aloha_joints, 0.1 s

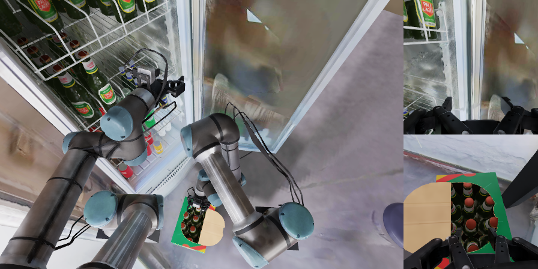R joints 122 -10 122 -185 -71 46, 129 15 354, -40 12 -91, 29 96 0, 52. L joints -88 -56 -141 -3 71 -174, 417 121 1167, 90 -29 -31, -31 -95 0, 88. Camera -128 -7 1695, 51 1 -86, 5 -100 2
[-1.529, -0.969, -2.455, -0.046, 1.234, -3.029, 1.00, 2.136, -0.172, 2.136, -3.237, -1.244, 0.810, 0.60]

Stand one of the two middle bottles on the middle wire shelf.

[-1.529, -0.969, -2.455, -0.046, 1.234, -3.029, 1.00, 2.197, 0.068, 1.959, -3.323, -1.225, 0.881, 0.60]
